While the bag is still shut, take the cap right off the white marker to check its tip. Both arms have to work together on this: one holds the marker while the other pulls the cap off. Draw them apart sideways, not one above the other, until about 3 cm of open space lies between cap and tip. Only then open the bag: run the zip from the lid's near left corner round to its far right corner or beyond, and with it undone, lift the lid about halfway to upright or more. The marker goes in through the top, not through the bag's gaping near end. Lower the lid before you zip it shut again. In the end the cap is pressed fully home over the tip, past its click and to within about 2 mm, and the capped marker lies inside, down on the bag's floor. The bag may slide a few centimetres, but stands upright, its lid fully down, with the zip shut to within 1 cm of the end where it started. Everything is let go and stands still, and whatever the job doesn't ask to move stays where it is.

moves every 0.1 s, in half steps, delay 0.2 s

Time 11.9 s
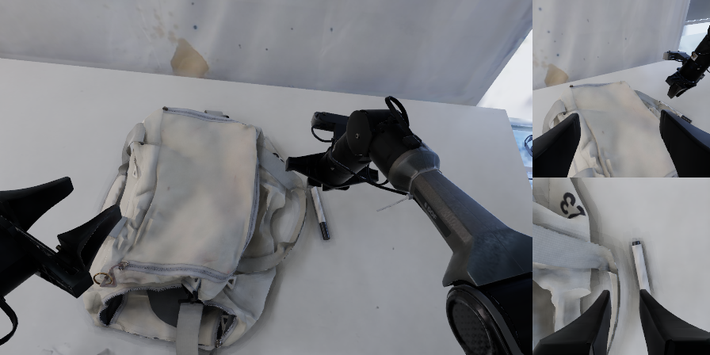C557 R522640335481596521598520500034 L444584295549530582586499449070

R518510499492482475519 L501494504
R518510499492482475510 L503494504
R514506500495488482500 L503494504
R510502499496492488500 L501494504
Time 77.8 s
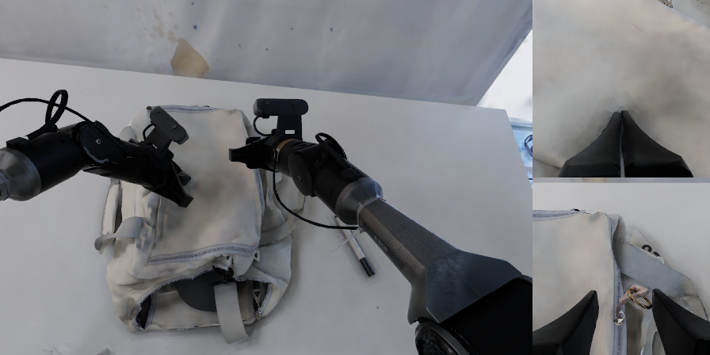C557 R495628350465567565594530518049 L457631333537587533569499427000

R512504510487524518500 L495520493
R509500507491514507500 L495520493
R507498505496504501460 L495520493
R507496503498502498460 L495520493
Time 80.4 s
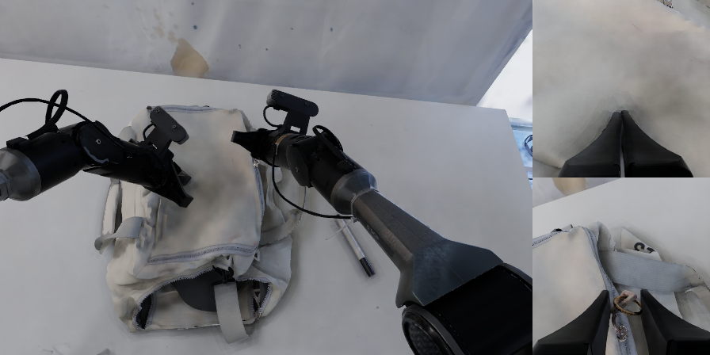C557 R495631355468569565590543500027 L457631333537587533569499427000

R478478554502502502490 L495524493495500505500
R485478539 L493524491495500505500
R489476536 L493524491494500503500
R491474536506500501490 L493522491492500503500
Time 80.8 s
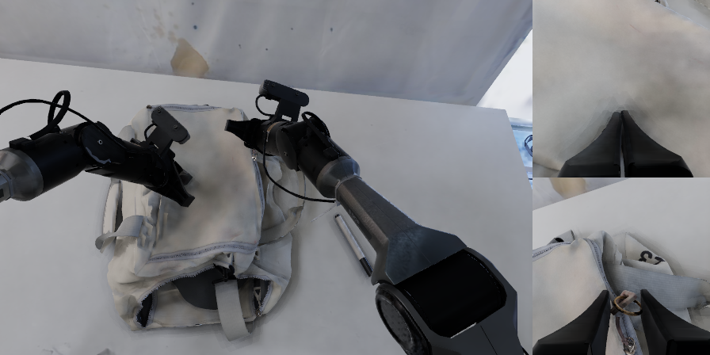C557 R491631362468570564590543498027 L458631334537587534569499427000

R491476538 L493522491492500503500
R496478527 L491522491492500503500
R499480522 L491522491493500505500
R501480522506500499490 L491522491493500505500
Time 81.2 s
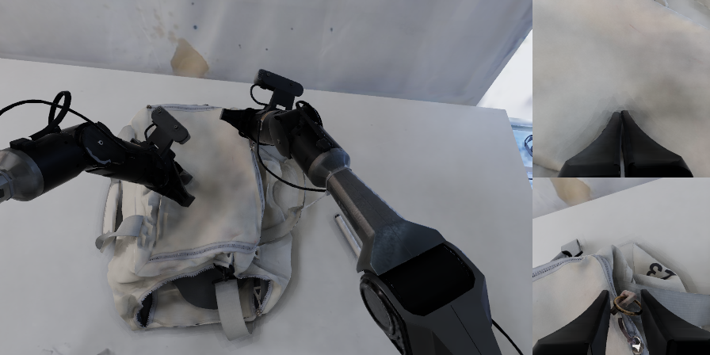C557 R489630366467569565590544499027 L458631334537587534569499427000

R501480522506500499490 L493522491492500503500
R502480524506500499490 L493522491492500503500
R503480522506498497490 L493522491492500503500
R503480522506498497490 L491522491493500505500
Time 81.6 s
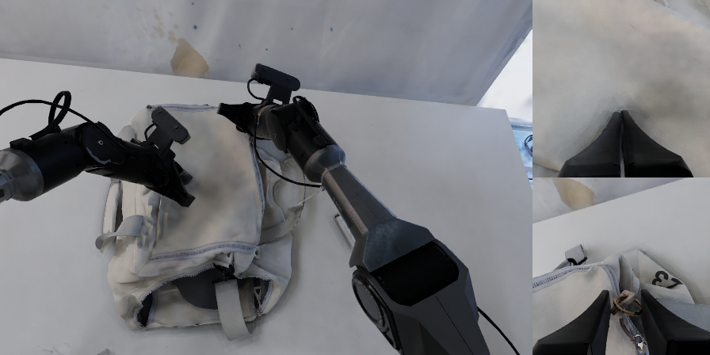C557 R488629369467568566589545499027 L458631334537587534569499427000

R507482517506500497490 L493522491493500505500
R508484511 L493522491492500503500
R507486509 L493522491492500503500
R507486507 L493522491492502503500
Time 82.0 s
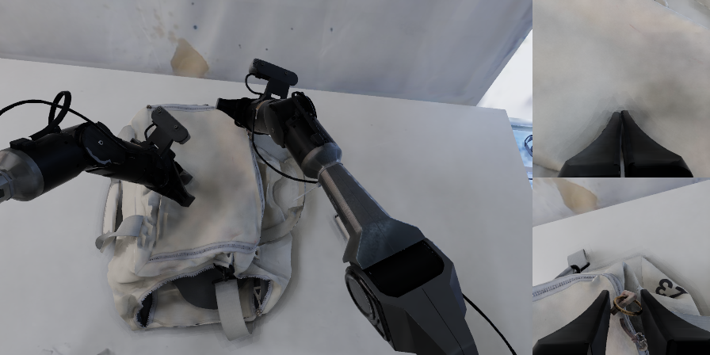C557 R487628371467567566590544501027 L458631334537587534569499427000

R507486505 L493522491492502503500
R507486505 L491522491493500505500
R507486505 L491522491493500505500
R507486505 L491522491492500503500
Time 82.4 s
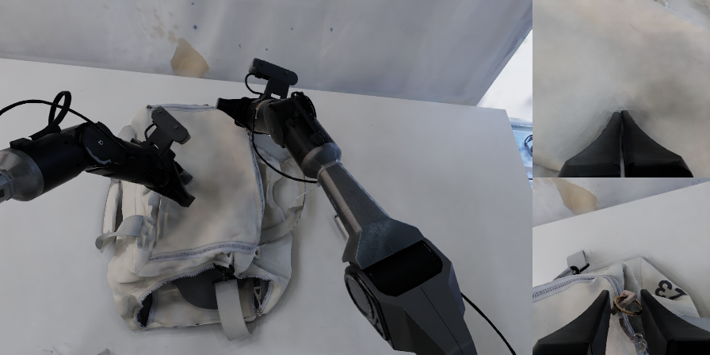C557 R487628371467567566590544501027 L458631334537587534569500427000

R507486505 L493522491492500503500
R507486505 L493522491492500503500
R507486505 L491522491492500503500
R507488503 L493522491492500503500
R505492503 L491522491493500505500
R502492502 L491522491492500503500
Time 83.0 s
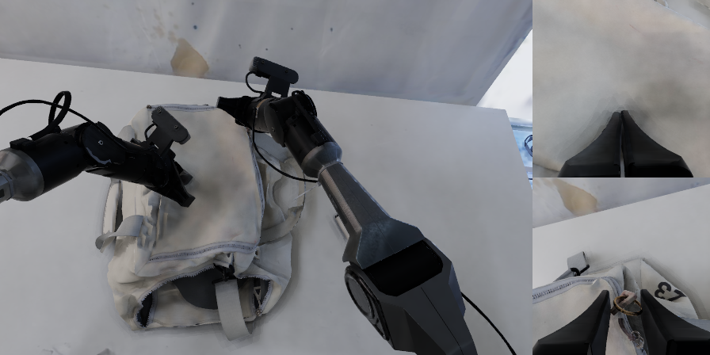C557 R488627372467567567590543501027 L458631334537587534569500427000

R502492502 L493522491492500503500
R502494502 L493522491492500503500
R502494502 L491522491492500503500
R502494502 L491522491493500505500
R502494502 L491522491493500505500
R502494502 L493522491492500503500
R502494502 L493522491492500503500
R502494502 L493522491492500503500
R502494502 L491522491492500503500
R500492514508500503490 L493522491492500503500
R496488527515498504490 L493522491493500505500
R494486539521498505490 L491522491492500503500
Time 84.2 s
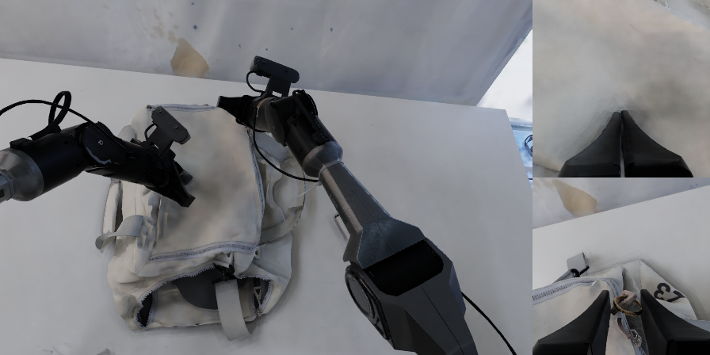C557 R488627372467566567590544501027 L458631334537587534569500427000

R493486546523498507490 L493522491492500503500
R495484547525500506490 L493522491492500503500
R495482547525500506490 L491522491492500503500
R497484533519498505490 L491522491492500503500
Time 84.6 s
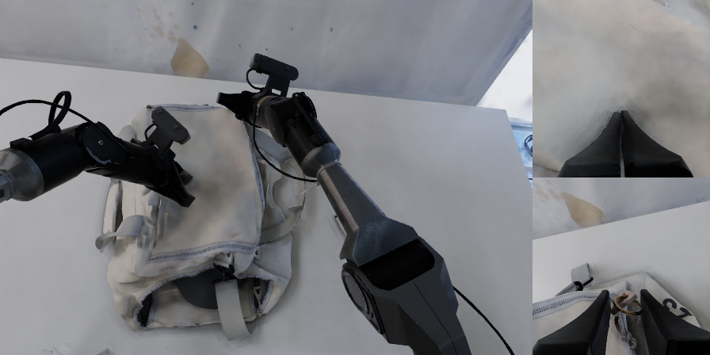C557 R487626378465559573589546505027 L458631334537587534569500427000

R499490518510498502490 L491522491493500505500
R512494496504500499490 L491522491492500503500
R521498481498502498490 L493522491492500503500
R526500468494502499490 L495506491492500503500
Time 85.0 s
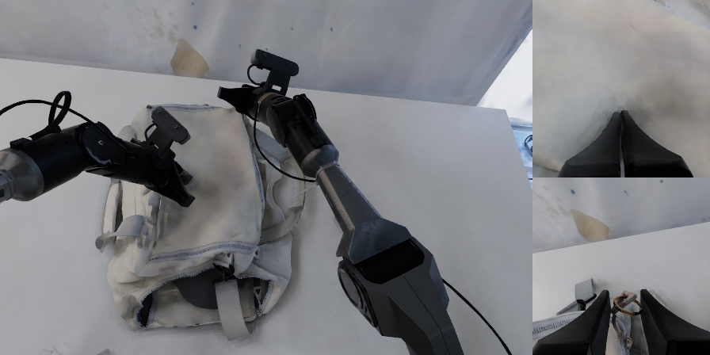C557 R487625381465554577588546508027 L458631334537587534569500427000

R527502462493500497490 L495490493492500503500
R518504457493498495490 L495476493492500503500
R509504454493496495490 L495464495494500503500
R509502452493496495490 L495460497
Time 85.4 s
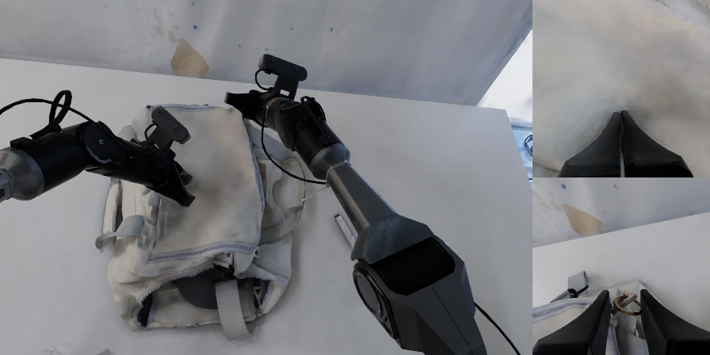C557 R492626375467558574590544506027 L457631333536588532569499427000

R509498450495496497490 L496454501
R513496450495496497490 L496460503
R515496451 L497464505
R517498451497498496490 L497470505
